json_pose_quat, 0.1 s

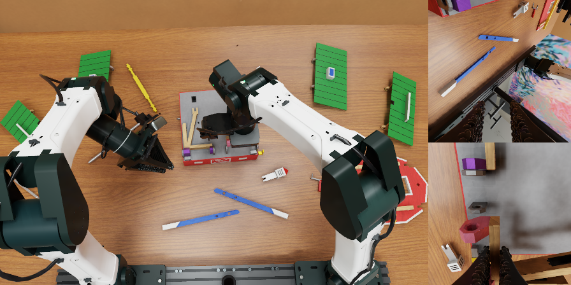R 339 -37 94, 3 1 -100, 100 7 3, 8. L 243 143 162, -37 -72 -59, 5 -65 76, 25. Camera 67 33 789, 35 0 -94, -2 -100 0
{"right": {"position": [0.339, -0.037, 0.094], "rotation": [0.008, 0.682, 0.731, 0.011], "gripper": 0.008}, "left": {"position": [0.243, 0.143, 0.162], "rotation": [0.416, 0.889, -0.059, -0.181], "gripper": 0.025}}

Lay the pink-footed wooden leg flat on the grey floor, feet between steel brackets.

{"right": {"position": [0.338, -0.039, 0.087], "rotation": [-0.002, 0.680, 0.733, 0.011], "gripper": 0.000}, "left": {"position": [0.242, 0.142, 0.162], "rotation": [0.415, 0.889, -0.059, -0.181], "gripper": 0.024}}
